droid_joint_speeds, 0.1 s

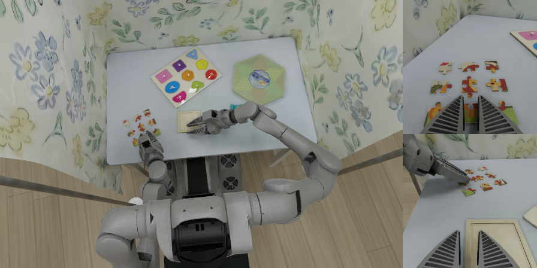R joints -66 -58 -44 -114 27 -23 46, 400 14 32, 6 79 -62, 100 -8 -1, 29. L joints 126 0 15 -143 -15 44 42, 398 229 19, 74 27 -62, 34 -94 -1, 22. Camera -11 -11 1272, 29 -2 -96, -10 -99 -1

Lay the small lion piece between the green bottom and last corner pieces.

[0.00, 0.00, 0.00, 0.00, 0.00, 0.00, 0.00, 0.76, 0.00, 0.00, 0.00, 0.00, 0.00, 0.00, 0.00, 0.84]
